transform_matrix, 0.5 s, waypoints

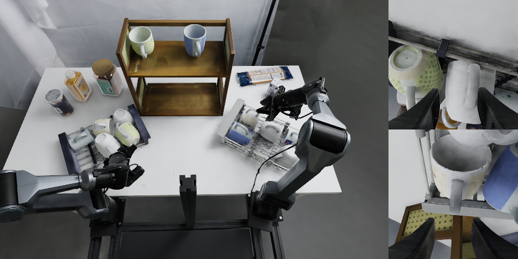R 360 -318 152, 31 50 -81, -88 47 -5, 37. L 182 263 99, 62 30 -72, -61 76 -21, 37. Camera -162 -22 900, 49 -2 -87, -2 -100 0
right matrix: -0.350 -0.883 0.312 0.360 -0.732 0.466 0.497 -0.318 -0.584 -0.054 -0.810 0.152; gripper: 0.037
left matrix: -0.490 -0.613 0.620 0.182 -0.574 0.762 0.301 0.263 -0.657 -0.209 -0.725 0.099; gripper: 0.037

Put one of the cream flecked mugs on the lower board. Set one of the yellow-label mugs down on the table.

right matrix: -0.394 -0.877 0.276 0.359 -0.710 0.481 0.515 -0.319 -0.584 0.007 -0.812 0.145; gripper: 0.036
left matrix: -0.499 -0.616 0.609 0.175 -0.465 0.784 0.412 0.276 -0.731 -0.078 -0.678 0.087; gripper: 0.036
